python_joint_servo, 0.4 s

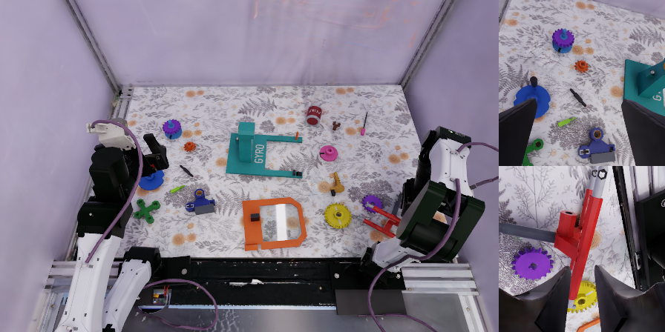R joints -29 86 66 -85 19 80, 161 -418 126, -33 -20 -92, -92 30 27, 26. L joints -9 36 46 -30 -5 -15, 258 299 280, 95 3 -30, 10 -97 22, 84. Camera -194 15 965, 51 2 -86, 1 -100 -1
right.servo_j([-0.506, 1.495, 1.151, -1.480, 0.331, 1.393])
right.gripper.move(0.026)
left.servo_j([-0.164, 0.633, 0.804, -0.528, -0.093, -0.265])
left.gripper.move(0.084)

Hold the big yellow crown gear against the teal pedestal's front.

right.servo_j([-0.360, 1.530, 1.182, -1.466, 0.263, 1.132])
right.gripper.move(0.030)
